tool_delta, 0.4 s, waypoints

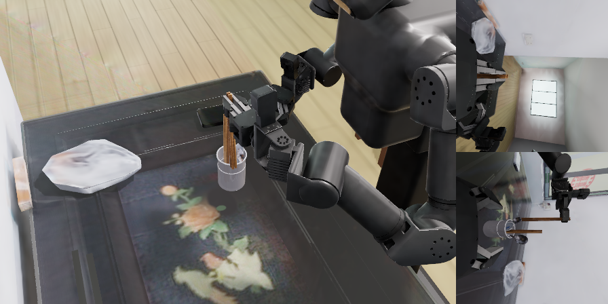R 86 883 1088, -61 11 -79, -79 0 61, 84. L 3 689 912, -49 -1 87, 87 -5 48, 10. Camera 1033, 0 68 73, 100 0 0

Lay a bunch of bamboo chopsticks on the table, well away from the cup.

R499500500500500500499 L451496408534501460490
